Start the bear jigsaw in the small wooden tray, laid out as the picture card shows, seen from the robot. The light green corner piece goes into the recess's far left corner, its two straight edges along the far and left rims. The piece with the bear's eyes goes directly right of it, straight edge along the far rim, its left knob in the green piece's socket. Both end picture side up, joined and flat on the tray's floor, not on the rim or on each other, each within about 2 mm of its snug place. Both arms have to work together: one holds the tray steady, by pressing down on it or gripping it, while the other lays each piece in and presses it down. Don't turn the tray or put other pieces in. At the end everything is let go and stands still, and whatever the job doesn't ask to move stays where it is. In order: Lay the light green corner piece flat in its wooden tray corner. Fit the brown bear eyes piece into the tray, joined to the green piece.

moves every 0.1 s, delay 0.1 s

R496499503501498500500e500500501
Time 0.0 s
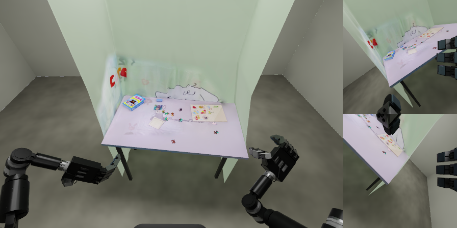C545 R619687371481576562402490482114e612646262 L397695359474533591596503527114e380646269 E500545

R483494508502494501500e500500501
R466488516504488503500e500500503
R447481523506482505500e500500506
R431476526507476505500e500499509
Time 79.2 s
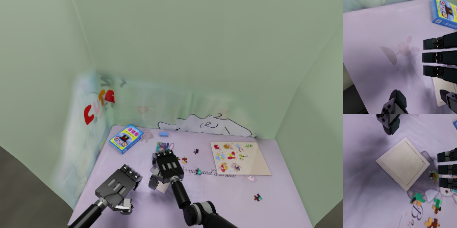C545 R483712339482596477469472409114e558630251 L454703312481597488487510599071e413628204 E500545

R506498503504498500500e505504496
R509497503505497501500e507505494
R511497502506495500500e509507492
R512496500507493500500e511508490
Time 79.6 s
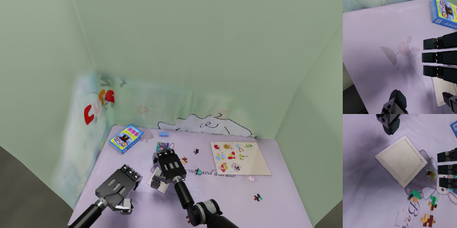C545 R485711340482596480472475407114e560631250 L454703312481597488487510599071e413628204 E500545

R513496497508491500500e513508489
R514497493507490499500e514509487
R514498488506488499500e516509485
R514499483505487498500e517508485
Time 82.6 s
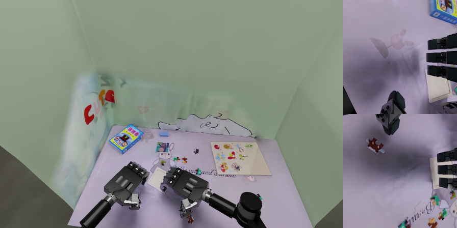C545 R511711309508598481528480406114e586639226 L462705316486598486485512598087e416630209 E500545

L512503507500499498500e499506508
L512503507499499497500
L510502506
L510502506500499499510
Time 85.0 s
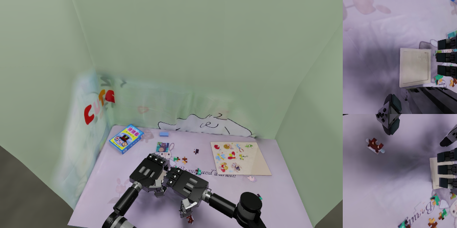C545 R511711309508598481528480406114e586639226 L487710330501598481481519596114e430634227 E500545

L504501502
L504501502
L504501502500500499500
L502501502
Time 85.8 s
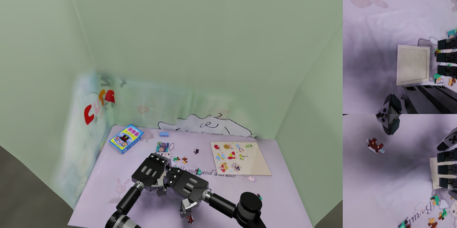C545 R511711309508598481528480406114e586639226 L490711331503598481481519596114e432634229 E500545

L500503500
L500503501
L500502501
L500502500
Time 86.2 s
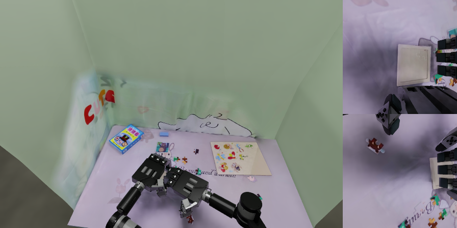C545 R511711309508598481528480406114e586639226 L490712331503598481481519596114e432634230 E500545

L500503500
L500503500
L500503500
L500503500
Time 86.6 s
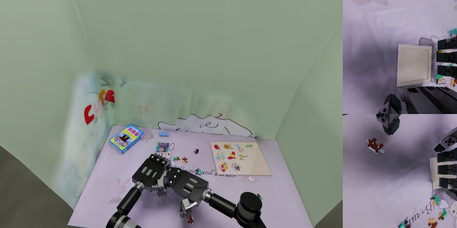C545 R511711309508598481528480406114e586639226 L490713331503598481481519596114e432634230 E500545

hold
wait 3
L500501500
L499502500
L500503500
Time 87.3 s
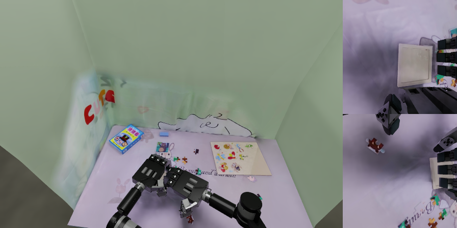C545 R511711309508598481528480406114e586639226 L490713331503598481481519596114e432634230 E500545

L500503500
L500502500
L500502500
L500503500
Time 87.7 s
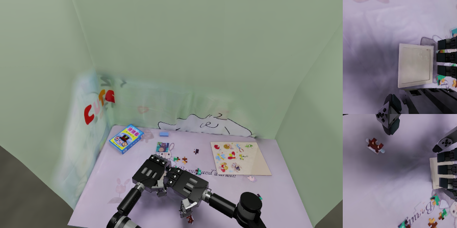C545 R511711309508598481528480406114e586639226 L490714331503598481481519596114e432634231 E500545

L500503500
L500502501
L500502500
L500503500
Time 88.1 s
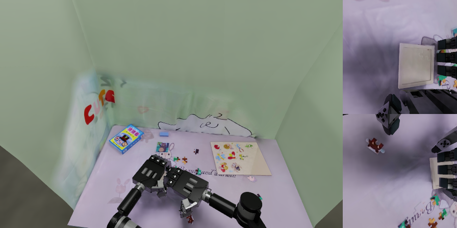C545 R511711309508598481528480406114e586639226 L490715331503598481481519596114e432635231 E500545

L500503500
hold
hold
hold
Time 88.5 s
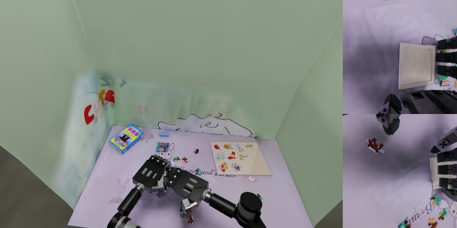C545 R511711309508598481528480406114e586639226 L490716331503598481481519596114e432635232 E500545

hold
L501501499
L501502499
L501502500
L500502500
L500502500
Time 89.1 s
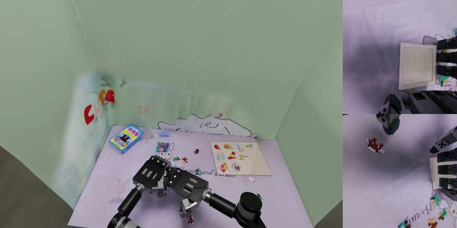C545 R511711309508598481528480406114e586639226 L490717331503598481481519596114e433635232 E500545

L500503500
L500503500
L500502500
hold
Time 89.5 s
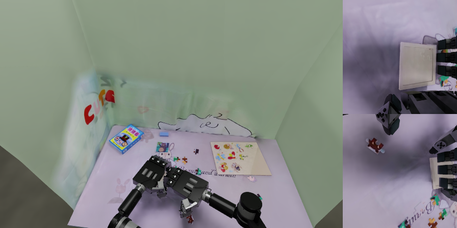C545 R511711309508598481528480406114e586639226 L490717331503598481481519596114e433635233 E500545

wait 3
L500502500
L500503500
L500503500
hold
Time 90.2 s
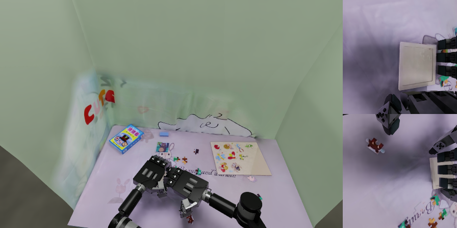C545 R511711309508598481528480406114e586639226 L490717331503598482481519596114e433635233 E500545

hold
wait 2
L500502500
L500502500
L500502500
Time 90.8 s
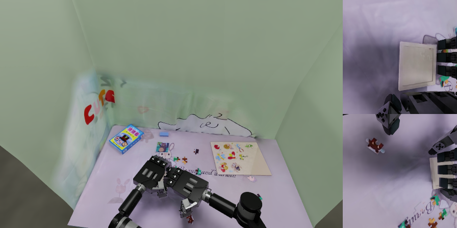C545 R511711309508598481528480406114e586639226 L490718331503598482481519596114e433635234 E500545

hold
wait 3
L500501500
L500502500
L500502501
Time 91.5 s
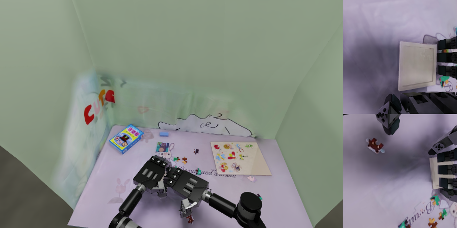C545 R511711309508598481528480406114e586639226 L490718331503598482481519596114e433635234 E500545

L501501502
L501501502
hold
hold
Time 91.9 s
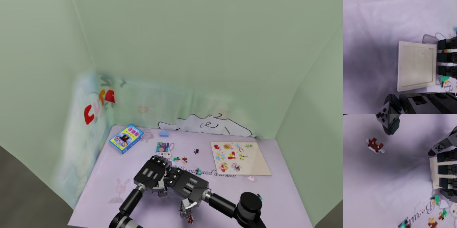C545 R511711309508598481528480406114e586639226 L491718332503598482481518596114e433635235 E500545

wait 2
R505500496
R509500493
R510501492
R509501493
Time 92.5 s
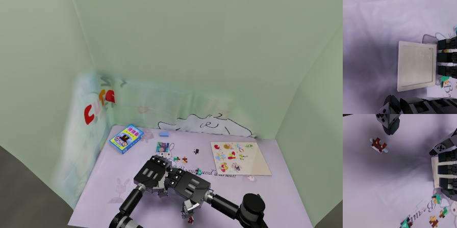C545 R514710308508598482528481406114e587639224 L491718332503598482481519596114e433635235 E500545

R508500493e513502494
R508500494e514502495
R506501495
R505501495
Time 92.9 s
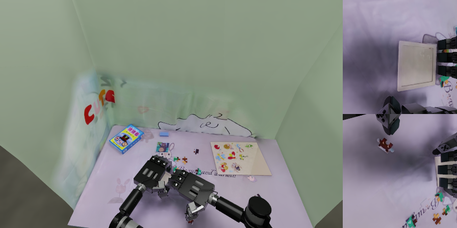C545 R517710306508598483527481406114e591639222 L491718332504598482481519596114e433635235 E500545

R505500495
R505500495
R504500496
R503501496
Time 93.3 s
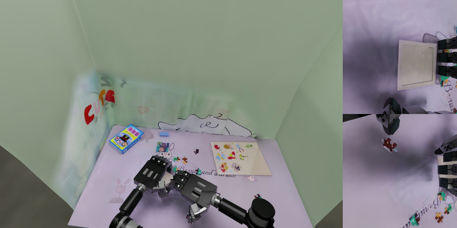C545 R519710305508598483527481406114e593639221 L491718332504598481481519596114e433635235 E500545

R503501496
R503500496
R502500496
R502500496
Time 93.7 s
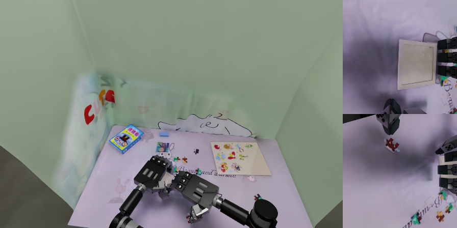C545 R521710304508598483527481406114e594639220 L491718331504598481481519596114e433635235 E500545

R502501497
R503501498
R502500498
R502501498
